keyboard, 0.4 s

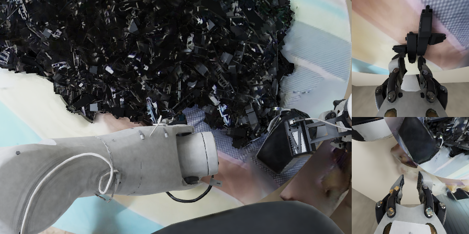R 318 784 178, 0 100 0, -16 0 99, 35. L 22 935 112, 1 100 0, 99 -1 17, 29. Camera 968, 0 97 26, 100 0 0

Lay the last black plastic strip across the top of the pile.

L> r13
